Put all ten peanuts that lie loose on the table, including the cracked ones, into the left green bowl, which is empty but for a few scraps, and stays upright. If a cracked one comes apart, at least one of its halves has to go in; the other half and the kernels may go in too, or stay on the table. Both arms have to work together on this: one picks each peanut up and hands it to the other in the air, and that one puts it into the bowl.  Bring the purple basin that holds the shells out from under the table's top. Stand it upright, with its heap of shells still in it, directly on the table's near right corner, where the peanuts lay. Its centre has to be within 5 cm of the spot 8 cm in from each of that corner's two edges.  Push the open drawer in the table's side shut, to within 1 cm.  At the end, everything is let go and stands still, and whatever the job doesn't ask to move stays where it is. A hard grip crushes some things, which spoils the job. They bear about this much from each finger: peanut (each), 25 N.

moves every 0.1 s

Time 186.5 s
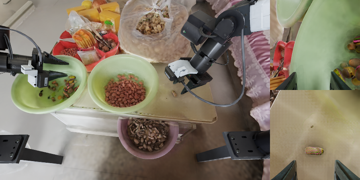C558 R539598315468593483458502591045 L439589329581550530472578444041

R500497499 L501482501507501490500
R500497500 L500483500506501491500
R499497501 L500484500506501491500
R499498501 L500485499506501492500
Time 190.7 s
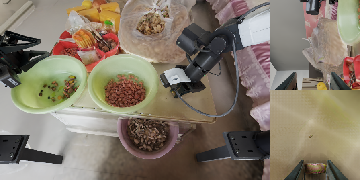C558 R536605313467593486466502594027 L436560323597500525500600500041

hold
hold
hold
R501493500
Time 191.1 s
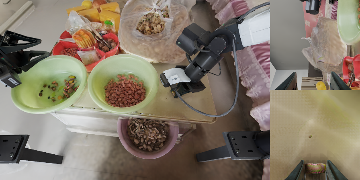C558 R536605313467593486466502594026 L436561323597500525500600499041

R501486500
R501478501
R501472502
R499469504
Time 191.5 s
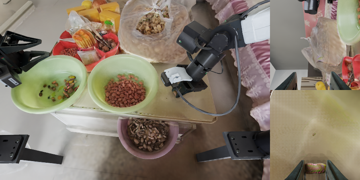C558 R537602313468594485466504594026 L436561323597501525500600498041

R499471505502500502500
R500476504
R500478503
R500478503
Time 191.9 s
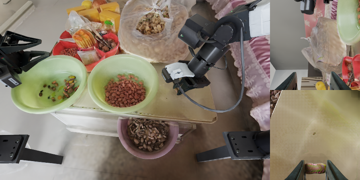C558 R537598313468594484466504594026 L436561323597501525500600499041

R499477504502499502500
R499477505503499503500
R498480505503499503500
R499483504503499503500
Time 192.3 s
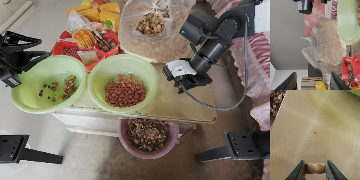C558 R537596312469594484466505594026 L436561323597501525500600499041

R498486505503499503500
R498486506503499503500
R497486506503499503500
R497486506503499503500
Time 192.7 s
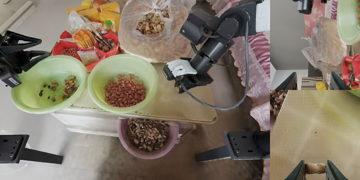C558 R537595313468594484466504594026 L436561324597500525500600499041

R497488506503500503500
R499493503
R500498501
hold
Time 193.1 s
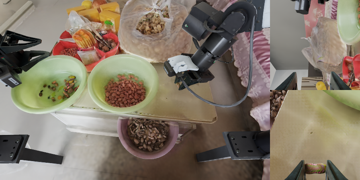C558 R537592314466593487466501594026 L436561324597500525500600499041

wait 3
R497487501499500501500
R495473502498500503500
R485463504497500507500
R478462503495501511500
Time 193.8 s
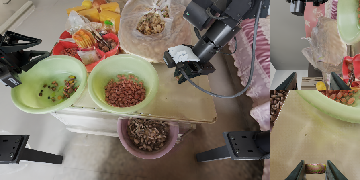C558 R535586316464592488466499594026 L436561324597500525500600499041

R474464500493500512500
R480476497493500509500
R475482499492501510500
R469488500490501510500
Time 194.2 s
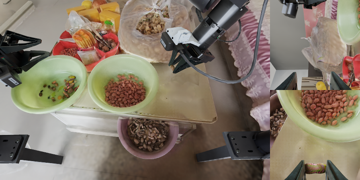C558 R527574318452587486466497594026 L436561324597500525500600499041

R460486503490501512500
R466489502492501510500
R462489501493501512500
R458489501492501513500
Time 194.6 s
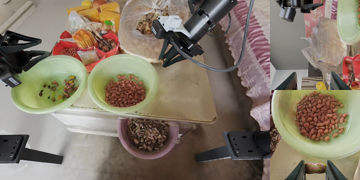C558 R519570320445582483468498595026 L436561324597500525500600499041

R450488505492501515500
R458491504493501513500
R458491504493501514500
R455491504493500515500
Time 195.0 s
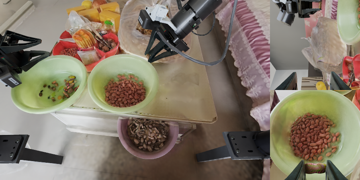C558 R509567322436574480470500595026 L436561324597500525500600499041

R447489506493500517500
R456492504494500514500
R455492504494500515500
R452491505494500517500
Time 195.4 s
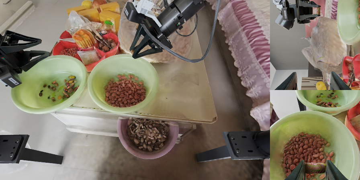C558 R496565325426563477471500596026 L436561324597500525500600499041

R445490506494500519500
R456493503495500515500
R455492503495500516500
R452489504495500518500
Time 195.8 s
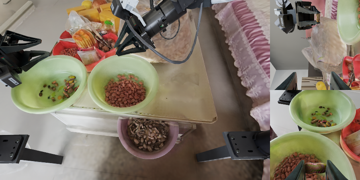C558 R484563326418552476472501596026 L436561324597500525500600499041

R447490505494500520500
R444492503493500522500
R443491502493500523500
R448488502495500522500
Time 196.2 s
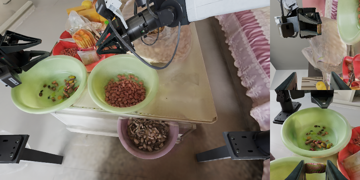C558 R470564328410536475474503597026 L436561324597500525500600499041

R448486500495500524500
R448484499495500525500
R454484498496500523500
R456487495496500521500
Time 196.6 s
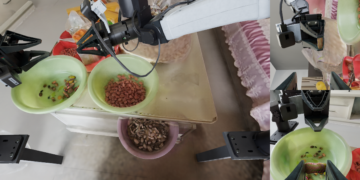C558 R456563328405518474474504597026 L436561324597500525500600499041

R461487493497501518500
R464487494498501516500
R474491495498502512500
R479495497499502508500 L505500501
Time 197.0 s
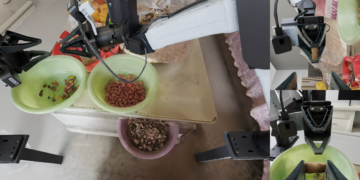C558 R447560326404506472472503596026 L436561324597500525500600499041

R482499499499503505500 L509500502
R485501500500503504500 L509500503
R489505498500502503500 L509500504
R492508498 L509499504
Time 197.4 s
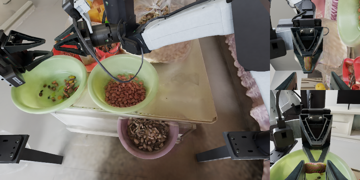C558 R444558326404504473473502596026 L439561324597501524500600498041

R493508499 L509499504
R493508499 L509499504
R493507499 L509500504
R494507499 L509499504
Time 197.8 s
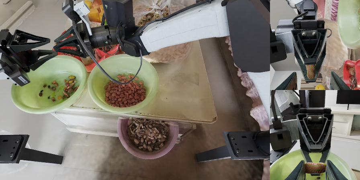C558 R443560326404503474474502596026 L442561325597501524500600498041

R496503499 L507499504
R498498500 L504499503
R500495501 L502500502
R500496501
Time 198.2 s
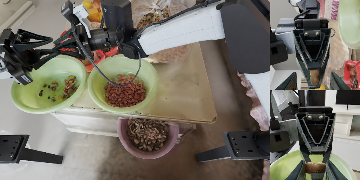C558 R442560325403502474474502597026 L443561326597501525500600499041

hold
hold
hold
hold
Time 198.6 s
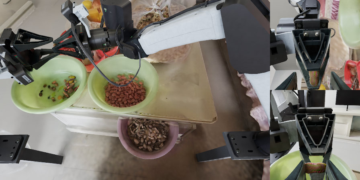C558 R442560326403502474474501597026 L443561326597501525500600499041

hold
hold
L501500499499500500495
L501501499499500500495
L501501499499500500494
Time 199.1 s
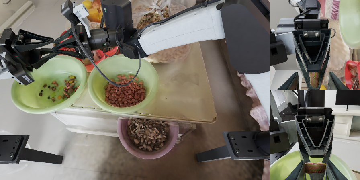C558 R442560326403502474474501597026 L443561326597501525500600499036

L500501499499500500494
L500501499499500500494
L500501499499500500494
L500501499499500500494
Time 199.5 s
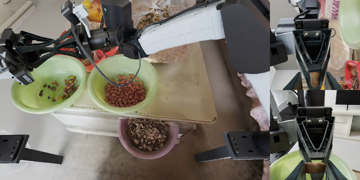C558 R442560326403502474474502597026 L443561326597501526500600499028

L500501499499500500494
L500501499499500500494
L500501499499500500494
L500501499499500500494
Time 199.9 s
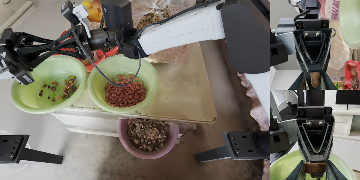C558 R442561326403502474475502597026 L443561326597501525500600499019

L500501499499500500494
L499501499499500500494
L499500499500500500494
L499500499500500500495
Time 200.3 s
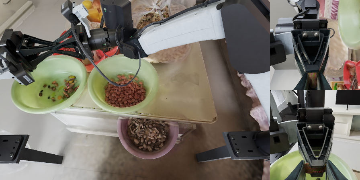C558 R442560326403502474474502597026 L443561326597501526499600498011

hold
L500498499
L500498500
hold
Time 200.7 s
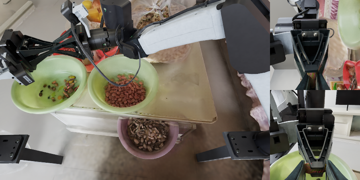C558 R442560325403502474474502597026 L443561326597501526499600497009

hold
hold
L500498500501500500506
L500498500501500500506
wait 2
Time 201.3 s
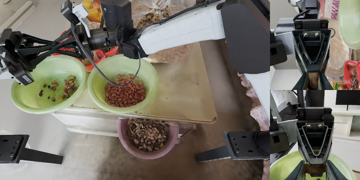C558 R442560325403502474474502597026 L443561325597501526500600498014

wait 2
L500501501500500500495
L500501501500500500495
hold
R501502500
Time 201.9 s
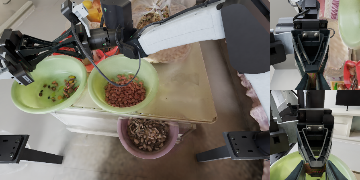C558 R442560325403501474474501597026 L443561325597501526499600498010

R501502500
R500502499
hold
hold
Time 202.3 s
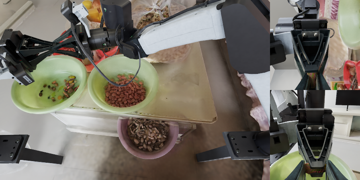C558 R442560325403502474474501597026 L443561326597501526499600498010

hold
hold
R501501500499500499514
R501501500499500499514
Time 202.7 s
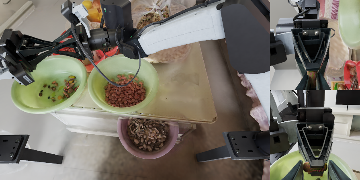C558 R442561325403502474474502597035 L443561326597501526500600499010

R501500500500500500509
R500496500
R500495500
R500495500
R505495501
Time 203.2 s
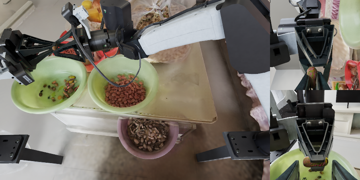C558 R442562325403503474474503597039 L443561326597500526500600499010

R511495503
R524496501501500501511 L501507503495499502500
R535491500501500502511 L502512506491497503500
R542486495505501501506 L502518508488495505500
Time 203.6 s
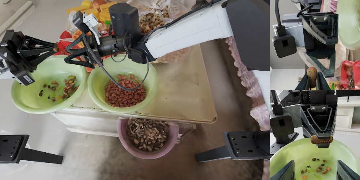C558 R450567325403507476476507597050 L443563326596503527498600494010

R542483488510501500500 L502521508486494506500
R538485483512501498500 L502522507486494507500
R535492479514502495500 L502523506486494508500
R533502478515504490500 L501523505486494509500
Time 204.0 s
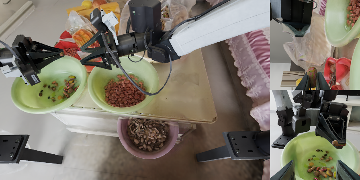C558 R463563319403513478478499597050 L444570328594514531493597478010

R529509480513504489500 L501522503488495508500
R527513478514505487500 L499523501487495509500
R528517475514505485500 L499525499486495510500
R526518477513505485500 L499522499488496510500
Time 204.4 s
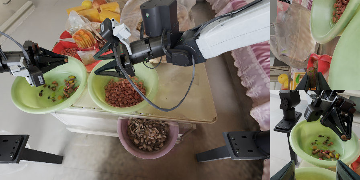C558 R473566312405527485481489598050 L444577329591527533486592463010

R527517477513506485500 L498523496488496511500
R528519478514506485500 L496524493488497512500
R526520480512506485500 L496522493489497511500
R526520479513506484500 L495522490489498512500
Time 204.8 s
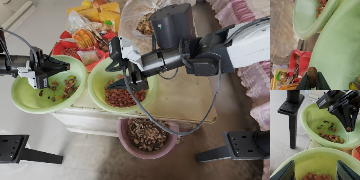C558 R481569303409541493483479596050 L443585327586541531478584450010

R528520478514507484500 L494523488488498513500
R526520480512507485500 L494520488490499511500
R528520480513507484500 L492520486489499512500
R528521481514508484500 L491521483488499513500
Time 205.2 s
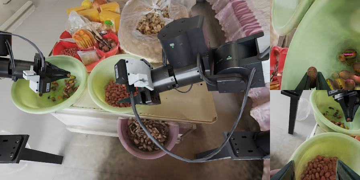C558 R489573294415553502483469594050 L440592324580554527471574439010

R526521483512507485500 L492517484490500512500
R528522482513508484500 L490517482490500513500
R529522483514509483500 L488519479489500514500
R527520485512508485500 L490515481490501513500
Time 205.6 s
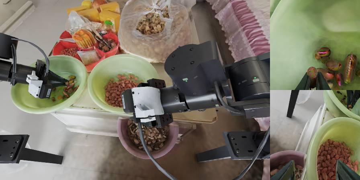C558 R496578285423563513481459589050 L438598319572567521463562431010

R528521484513509485500 L493509486493501509500
R530523485513511484500 L496503492497502505500
R527521488512510485500 L498500495
R528521486513510485500 L500498497500502501524
